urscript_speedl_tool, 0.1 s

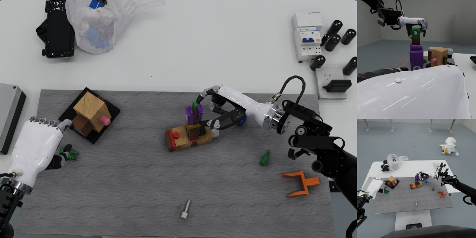R 48 784 314, -97 1 -26, -26 2 97, 33, tips -56 112 186, -63 169 204, -63 120 151, -83 124 141, -103 129 132. L -244 780 256, 50 77 39, 20 -54 82, 33, tips 36 111 188, 38 181 198, 43 127 147, 64 131 139, 85 135 132. Camera 977, 0 93 36, 100 0 0

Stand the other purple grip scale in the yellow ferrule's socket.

speedl(in_tool([0.093, 0.000, -0.104, -0.01, -0.04, -0.01]), a=5) # right
rq_move(141) # right
set_thumb([0.000, 0.000, 0.000]) # right
set_index([0.000, 0.000, 0.000]) # right
set_middle([0.000, 0.000, 0.000]) # right
set_ring([0.000, 0.000, 0.000]) # right
set_little([0.000, 0.000, 0.000]) # right
speedl(in_tool([0.000, 0.000, 0.000, 0.00, 0.00, 0.00]), a=5) # left
rq_move(149) # left
set_thumb([0.000, 0.000, 0.000]) # left
set_index([0.000, 0.000, 0.000]) # left
set_middle([0.000, 0.000, 0.000]) # left
set_ring([0.000, 0.000, 0.000]) # left
set_little([0.000, 0.000, 0.000]) # left
